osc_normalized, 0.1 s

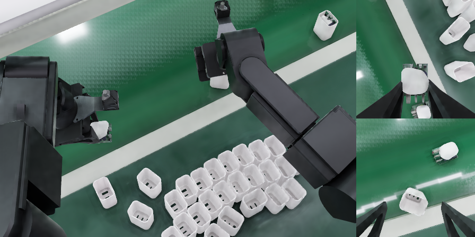R 566 -131 69, 39 -12 -91, -30 -95 0, 79. L 541 169 104, -14 -38 -91, -91 42 -4, 33. Camera 121 226 915, 40 -23 -89, -49 -87 0

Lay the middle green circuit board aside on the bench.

[-0.002, -0.005, 0.001, 0.000, 0.000, 0.000, -0.57, -0.077, 0.138, -0.028, -0.005, 0.002, -0.255, 0.56]
